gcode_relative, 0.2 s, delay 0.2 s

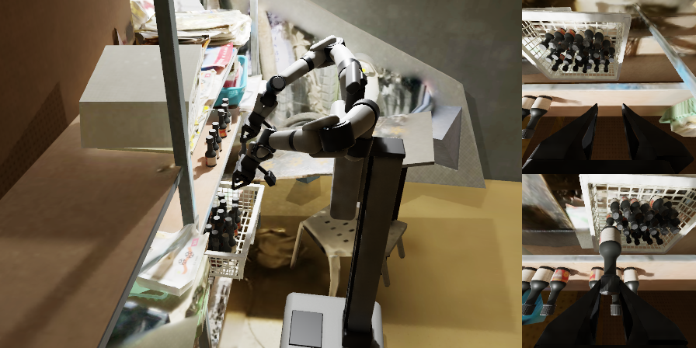R 392 -161 92, 49 1 -87, -1 100 0, 26. L 367 150 91, 50 0 -86, -1 100 0, 38. Camera 84 1512 1082, 12 -82 -56, -99 -14 0

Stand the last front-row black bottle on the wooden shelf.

T1 G91 G1 X27.1 Y-29.5 Z13.5 A0.0 B0.0 C-0.1 S0.0
T2 G91 G1 X0.0 Y0.0 Z0.0 A0.0 B0.0 C0.0 S39.1
